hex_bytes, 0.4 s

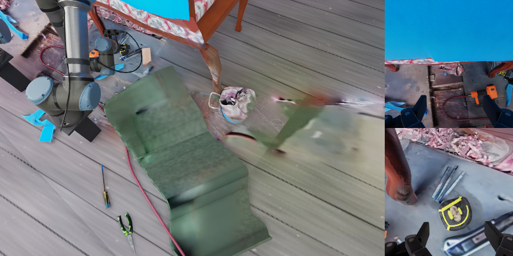R -488 1098 1032, -2 76 64, 100 0 4, 87. L -966 539 1164, 27 89 38, 82 0 -58, 88. Camera 1188, -2 92 39, 100 3 0

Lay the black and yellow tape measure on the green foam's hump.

7EF80E92E80080080002F800800800800800800000
